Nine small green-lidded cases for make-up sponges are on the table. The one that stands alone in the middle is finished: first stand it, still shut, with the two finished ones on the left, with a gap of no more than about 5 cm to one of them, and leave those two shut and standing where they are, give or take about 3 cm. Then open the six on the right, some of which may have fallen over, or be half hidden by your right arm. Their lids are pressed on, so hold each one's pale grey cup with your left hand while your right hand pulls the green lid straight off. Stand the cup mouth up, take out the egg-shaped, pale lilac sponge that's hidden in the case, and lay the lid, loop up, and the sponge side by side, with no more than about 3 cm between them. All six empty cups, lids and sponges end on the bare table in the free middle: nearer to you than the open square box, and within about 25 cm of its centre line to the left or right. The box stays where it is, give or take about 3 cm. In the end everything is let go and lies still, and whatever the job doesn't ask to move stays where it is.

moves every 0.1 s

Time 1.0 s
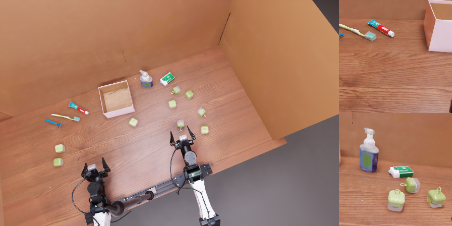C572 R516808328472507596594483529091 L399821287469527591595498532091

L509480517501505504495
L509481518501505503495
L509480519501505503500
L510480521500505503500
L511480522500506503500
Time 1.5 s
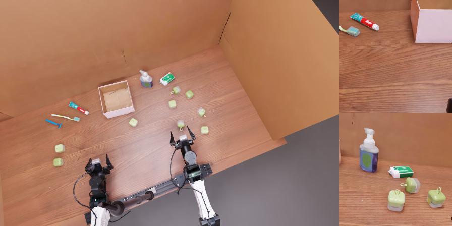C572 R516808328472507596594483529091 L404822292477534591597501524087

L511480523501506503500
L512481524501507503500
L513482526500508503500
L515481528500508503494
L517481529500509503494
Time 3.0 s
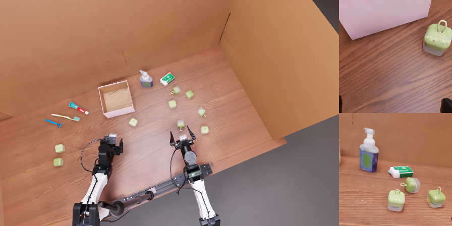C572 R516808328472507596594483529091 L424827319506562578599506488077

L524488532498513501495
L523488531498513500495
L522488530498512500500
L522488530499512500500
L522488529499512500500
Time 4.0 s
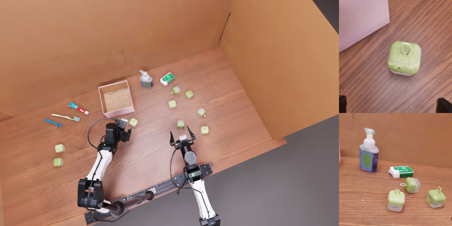C572 R516808328472507596594483529091 L437830336522576561593502464069

L520490526499510499500
L518491524500510499500
L515490519501508499500
L511493515502506499500
L510495513503505499500
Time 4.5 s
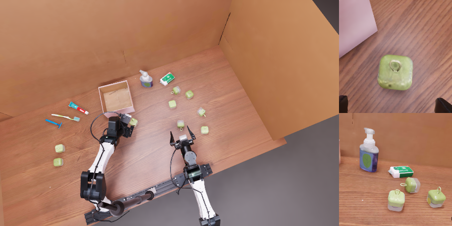C572 R516808328472507596594483529091 L441831341526579556590500457068

L508498511503504499500
L508498511503504499500
L508496512504504499500
L508496513504504499500
L509496513504504499500
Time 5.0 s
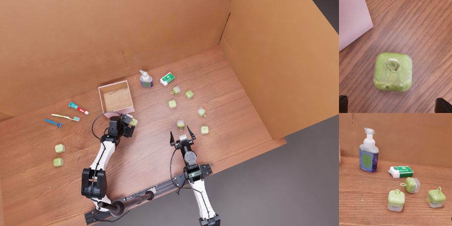C572 R516808328472507596594483529091 L441835341527580553590499456068

L508493512505503499500
L507489512505503499500
L506488511505503499500
L506488510504502499500
L506488510504502499500
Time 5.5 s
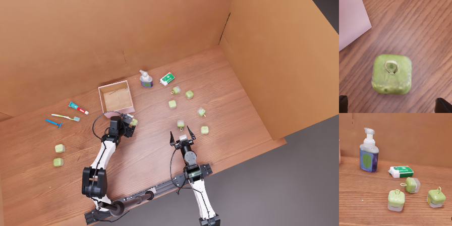C572 R516808328472507596594483529091 L442836342527580554589500455068

L506488511504502499500
L505490509504502499500
L503495505
L502499502
hold
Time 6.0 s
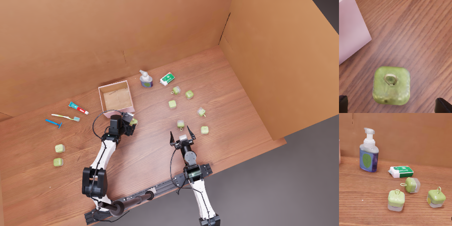C572 R516808328472507596594483529091 L443833344529578556589500454068

hold
hold
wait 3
L502513503500501500500
L504528506500503500500
L504539505498503500500
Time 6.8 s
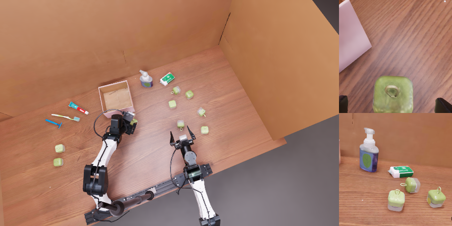C572 R516808328472507596594483529091 L444837347530576558588501452068

L503542502496503501500
L502535500497502501500
L502528501
L501520500
L500516498
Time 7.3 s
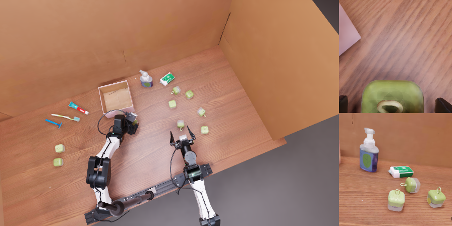C572 R516808328472507596594483529091 L445849349531577556587501451068

L500509497499500500468
L500506497499500500468
L500505496498500500484
L499505495498500500491
L499505496498500500491
L499505495498500500491
L500486503501500499490
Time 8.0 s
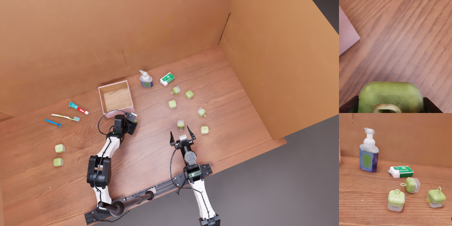C572 R516808328472507596594483529091 L445850349531577556587501450046

L501467510503500499490
L495456507504494499490
L488447504506489499490
L475453495506484499490
L464462489505482499490
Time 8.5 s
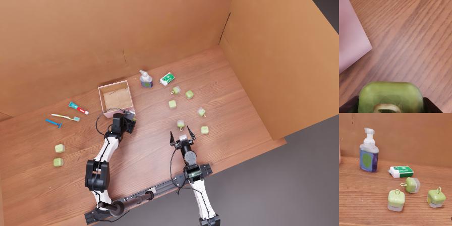C572 R516808328472507596594483529091 L444839349528576559590501455046

L457480481502481500490
L449491478501479500490
L458492483501483500490
L460490482501484500490
L460490480501483500490
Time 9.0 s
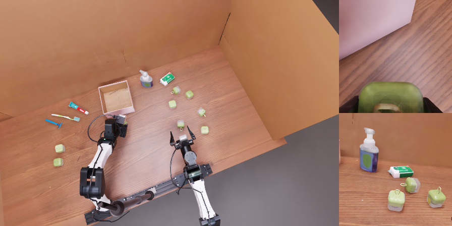C572 R516808328472507596594483529091 L430839342518576562596500472046

L458492477501483501490
L455493475501482501490
L454493474501482501490
L453494473501481501490
L464492480502485501490
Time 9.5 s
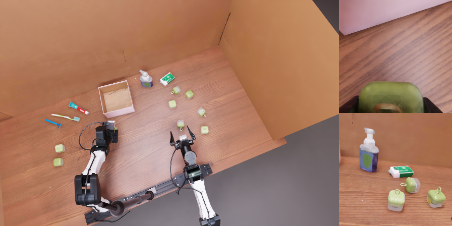C572 R516808328472507596594483529091 L416840333506578563599500490046

L465493479501485501490
L462495477501484500490
L456496472501482501490
L464494478501485501490
L465493479502485501490
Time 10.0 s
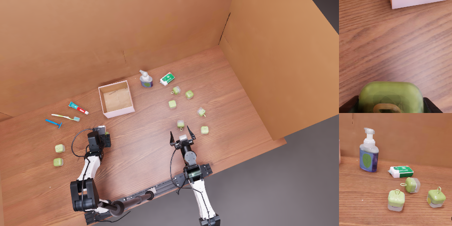C572 R516808328472507596594483529091 L404841326497579562600500505046

L461491478502484501490
L455492473502482501490
L454491473502481502490
L455492472502481502490
L458492474502482502490
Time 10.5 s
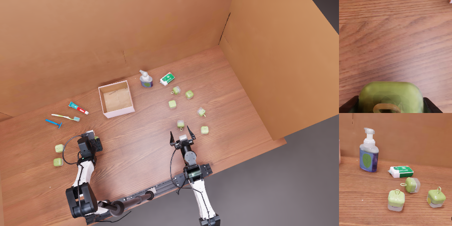C572 R516808328472507596594483529091 L388841319485579560597500524046

L457491473501482501490
L457491472501482501490
L461491472501483501490
L462492470501483501490
L462493468500482501490
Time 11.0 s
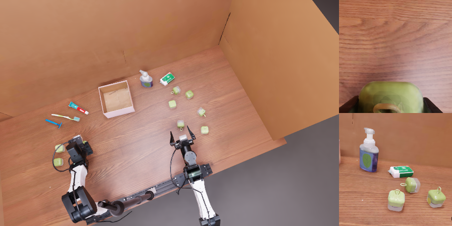C572 R516808328472507596594483529091 L373839312474578557591500542046

L464494469500483501490
L466494470500483501490
L468495472500484501490
L471495474500485501490
L475494477500487501490
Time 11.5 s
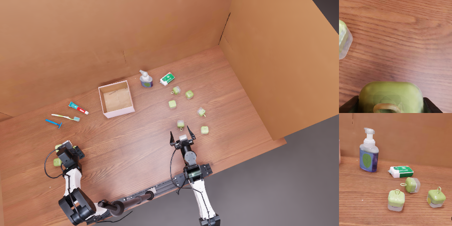C572 R516808328472507596594483529091 L361839304465578552583500556046

L482494482500490501490
L485497487500491502490
L486499490501492502490
L486502491501493502490
L487505490500493501490
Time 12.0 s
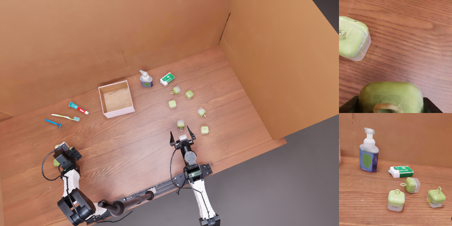C572 R516808328472507596594483529091 L356838302461577551580500560046

L489510489498494500490
L490510489498494500490
L489509490499494501490
L490506490499494501490
L493505489499495500490
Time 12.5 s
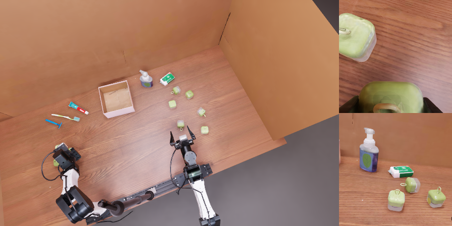C572 R516808328472507596594483529091 L354841302461577550578500562046

L494504489499495500490
L495503490499495500490
L496503491499496500490
L496503491499496500490
L497503492499496500490
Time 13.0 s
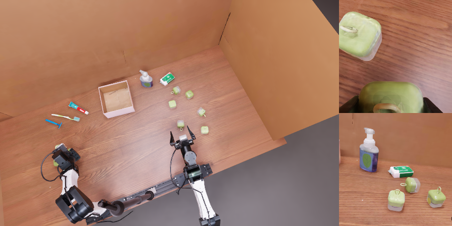C572 R516808328472507596594483529091 L353841301460577549577500564046

L499503494499497500490
L499502496
L499500498
hold
hold
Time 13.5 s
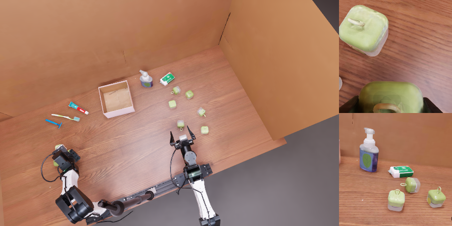C572 R516808328472507596594483529091 L353842300459578547576501565046

hold
R500501503498498500500 L497507500
R499502505497497499500 L494516501
R498501506496495499500 L495523500
R495497506496493499500 L500527498498501498490
R495493506497492499500 L502520498
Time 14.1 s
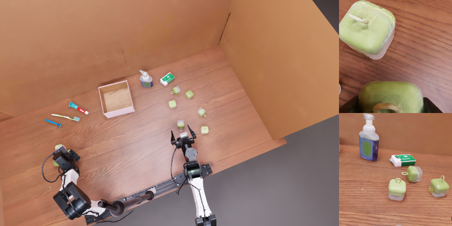C572 R517813330471517594594485532091 L350847300457576548575500567046

R493487506499491499500 L502515499
R493482507500491499500 L502510500499502499521
R492482507500491499500 L502507501499502499521
R493482508500491499500 L498496506500502501514
R494482509500490499500 L493487512502502503500
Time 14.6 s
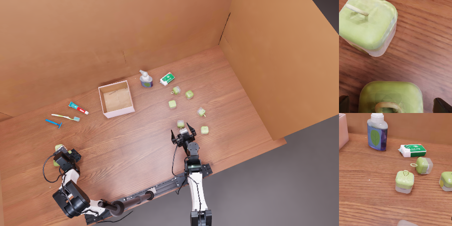C572 R516815333464526590591488540091 L350849300457576548574500567065

R494482510500490498500 L494485511503502503500
R493482510500490498500 L495483510503502503500
R493482510500490498500 L497481508502502502500
R494482512500490498500 L497479507502502502500
R494483513500490498500 L497475507503502503500
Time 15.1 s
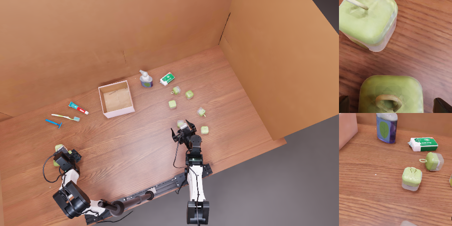C572 R515816336457534583587491549091 L351849299458578547574501567065

R494485513499489498500 L496473508504502504500
R495485513498489498495 L499476505503502503500
R495485513498489497495 L502482502502502502500
R495484514499489497500 L504485500
R495484515500489497500 L506489497500502500500
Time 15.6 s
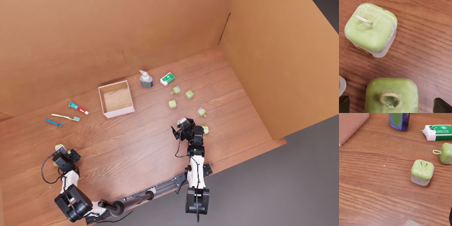C572 R515818340449545573581496559087 L351844298456576548574500567065

R496485516499489497500 L510493494
R496486516498488498500 L510495493499502499500
R497486517498488498500 L509492495
R496485518499488498500 L507489498
R496486518500488497500 L506486500
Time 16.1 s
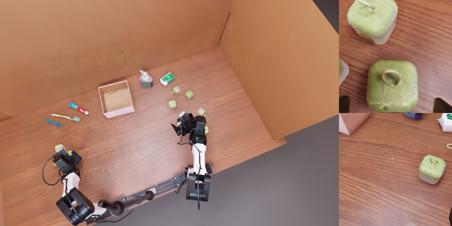C572 R514819345442555560573503568087 L354843295458578546574501567065

R497486518499488497500 L507486502
R498487519500488497500 L506487503501505501500
R498487520501488496500 L506488503501507501500
R498488521503488494495 L506488504502508501500
R498489521504487493495 L507487506502510501500
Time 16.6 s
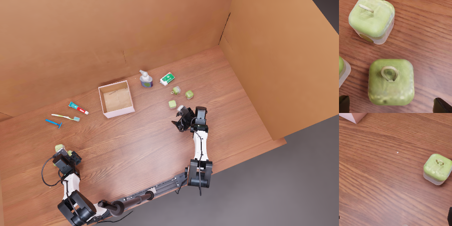C572 R514820350438564546564507576084 L355841295458577548576501565065

R497490521504487492500 L507488505502510501500
R498491521504487491500 L506489505502510501500
R497492521504487491500 L506488506503510501500
R497493521504487490500 L507488506503511501500
R497495521504487490500 L507488506502511501500
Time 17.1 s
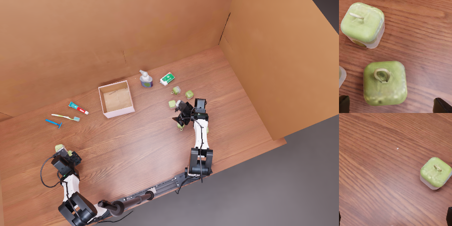C572 R514820355439571534553505584083 L356839296462576552581500559065

R498495521503487490500 L508488506502511501500
R498496521503487491500 L507487507503511501500
R498496521503488491500 L506485508503511502500
R498496520503488491495 L506485508503511502500
R498496520503488491495 L505485509504511502500
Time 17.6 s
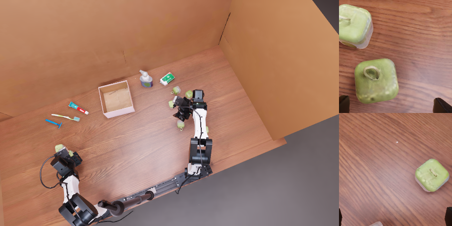C572 R514821360442578522541504591080 L358838296467576555586500551065

R499496520503488491500 L504483510504511502500
R498497519503488491500 L505483510504511502500
R498498519503488491500 L504481511504511502500
R498499518502489491500 L503479512505511503500
R498499518502489492500 L502477513506511503500
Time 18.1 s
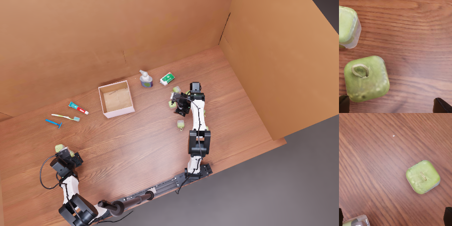C572 R514822366448585513529503596079 L360838296473577558590499544065

R498499518502489492500 L501475514506511504500
R498498517502489492500 L501475514506511504500
R498499517502490493500 L500475514506511504500
R498499516502490493500 L500475513506510504500
R498500516501490493500 L501475513506511504500
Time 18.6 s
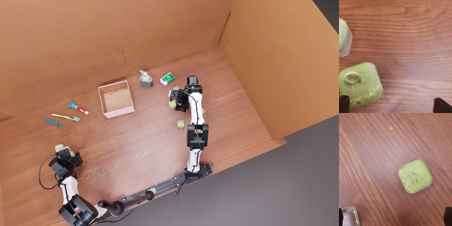C572 R514823370455589505519504598079 L361836297478575562593498536065

R498500515501490493500 L501475513506511503500
R498500515501491493500 L501474514506511504500
R498501519505489491495 L501474514507511504500
R498502524508486489495 L502475514506511504500
R498504526510484487500 L502475513506511503500
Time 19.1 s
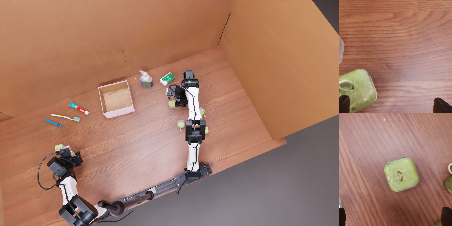C572 R513824377464593502506500600074 L362834299483574565596498528065

R499505526510483486500 L501474513506511504500
R499506527511482484500 L501474513507511504500
R500505528511481484500 L501475513507511504500
R500506528511480483495 L502476513506511503500
R501506529512480483495 L502476513506511503500
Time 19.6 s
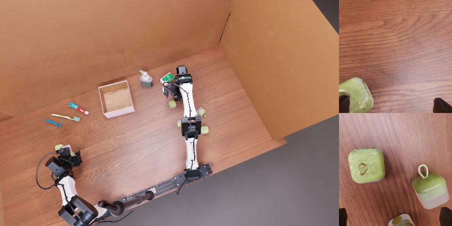C572 R513827387480598508483489598071 L363831300488573567598498519065

R501506529512480482500 L502476513506511503500
R501506529512480482500 L502477512506511503500
R501504520508486486500 L501480511506509503500
R502505519508486487500 L501481511506509503500
R501504520509486487500 L502482510505509503500
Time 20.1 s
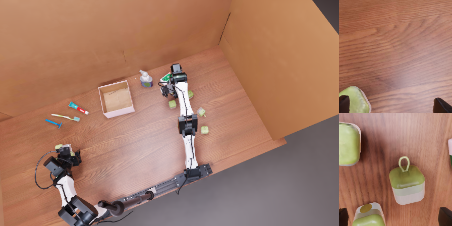C572 R513830395495599516462484591070 L364829301493571570599498512065

R500503518508487489500 L501481510505508502500
R499506512505491492500 L501482510505508502500
R499507510504494495500 L500483510505507502500
R500510507502497496500 L501484509504507502500
R500514502500498497500 L501485509504506502500
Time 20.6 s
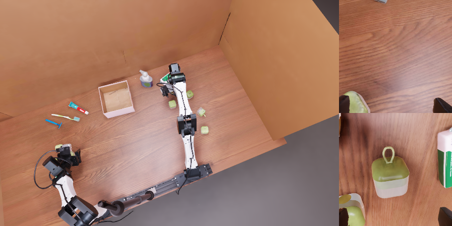C572 R513831400500597522453480586070 L365828302495570571600499508065

R499515501499498497500 L500485509504506502500
R498515500499498497500 L500485509504506501500
R498511501499498498500 L500485509504506501500
R498510499499498498500 L499486508504505501500
R498508499 L499488508504504501500
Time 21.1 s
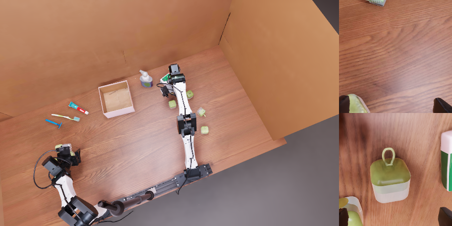C572 R514834400501597522453481586070 L365826302497570572600499505065

R498508499 L499489508503504501500
R497504499 L500491506503503501500
R497504500 L501495504
R498504500 L501499502
R499503500
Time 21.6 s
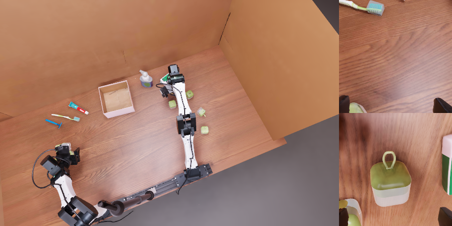C572 R513835400501597522451481585070 L365824304498568574600500502065

R500504499
R500503499
R500503499
hold
hold
R500514502499501500495
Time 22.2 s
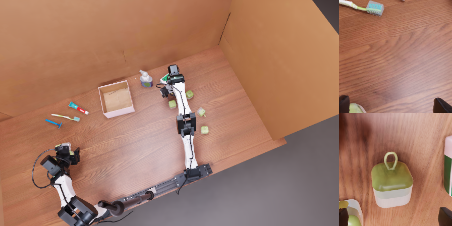C572 R513836400502597522451481585069 L365824304499567574600500502066

R500525504499502500495
R501525502
R502525501
R501519503
R501517504
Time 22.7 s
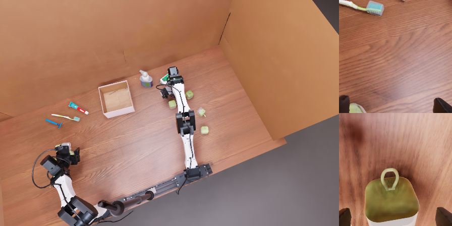C572 R513846402502598522451482585066 L365824304498567574600500502066

R502514501
R502512501
R502510502
R502509502
R502509501
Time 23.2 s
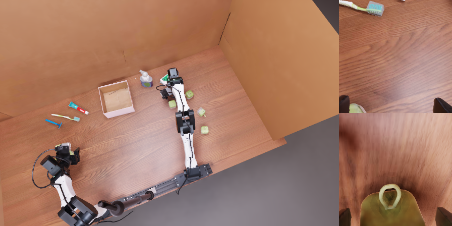C572 R513851402502598521451482585066 L365824304498567574600500502066

R503509501
R503509502
R503507501
R503505501
R503502500
